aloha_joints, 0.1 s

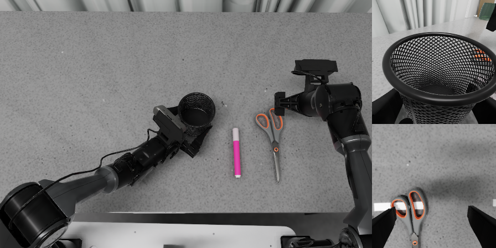R joints 3 87 -73 0 64 1, 348 -294 96, 29 0 -96, -2 -100 0, 99. L joints -46 103 -44 0 -40 -2, 331 -35 47, 67 -68 -29, -71 -70 0, 84. Camera 53 -1 835, 32 -1 -95, -1 -100 1
[-0.796, 1.801, -0.764, 0.005, -0.696, -0.028, 0.84, 0.059, 1.527, -1.282, -0.005, 1.113, 0.025, 0.99]

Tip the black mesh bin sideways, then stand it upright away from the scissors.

[-0.793, 1.795, -0.761, 0.008, -0.699, -0.027, 0.42, 0.059, 1.527, -1.282, -0.005, 1.113, 0.025, 1.00]
